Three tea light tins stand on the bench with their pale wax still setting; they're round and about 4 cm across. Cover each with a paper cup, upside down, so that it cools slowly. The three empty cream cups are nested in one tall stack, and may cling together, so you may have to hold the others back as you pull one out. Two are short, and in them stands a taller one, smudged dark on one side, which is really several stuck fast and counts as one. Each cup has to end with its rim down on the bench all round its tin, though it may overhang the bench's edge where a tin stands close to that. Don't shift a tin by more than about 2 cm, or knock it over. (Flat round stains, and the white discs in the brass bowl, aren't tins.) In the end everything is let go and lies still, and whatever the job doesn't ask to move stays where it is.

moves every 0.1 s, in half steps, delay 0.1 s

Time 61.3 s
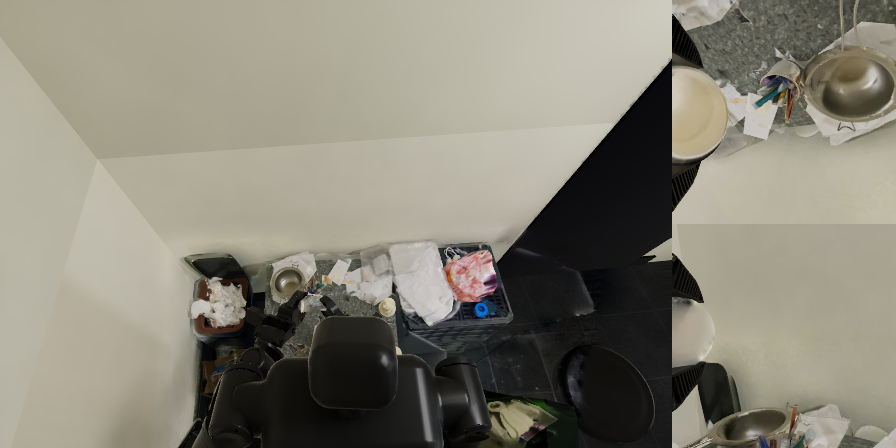C558 R493824369435501576491599491047e583782266 L479824368537564568511425565071e426774247

R499500498500500500494
R499500498500500500504
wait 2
L500500500500500500516
L500500500500500500516
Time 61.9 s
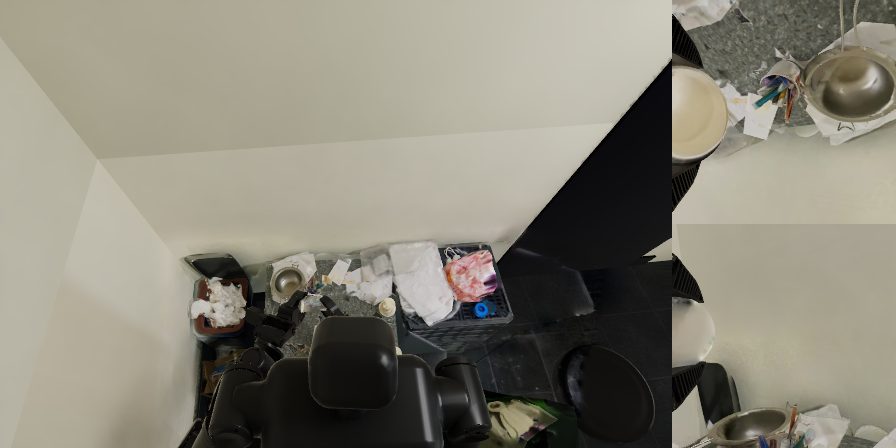C558 R493824369435501576491599491047e583782265 L479824368537564567511425565072e426774247

L500500500500500500513
L500500500500500500506
hold
hold
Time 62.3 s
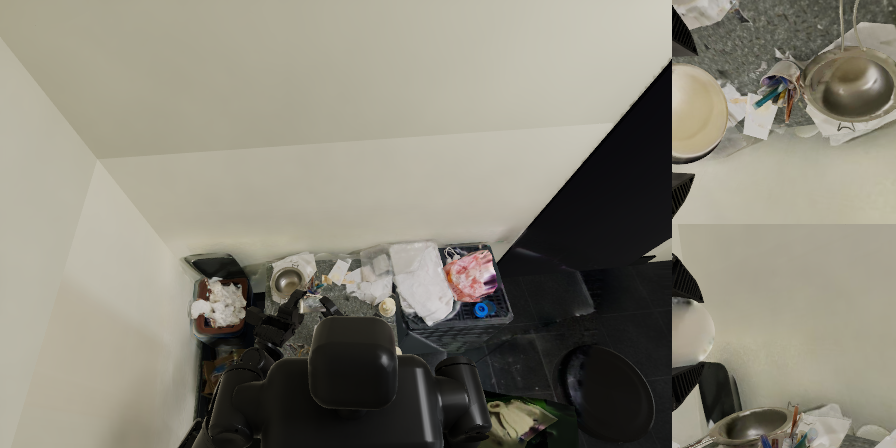C558 R493824369435501576491599491047e583782265 L479824368537564567511425565086e426774247

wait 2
R511502501 L475492496500500500507
R523504499 L450484491500500500507
R513504491509492489500 L430474493501500502507
R495504483518482481500 L430470493
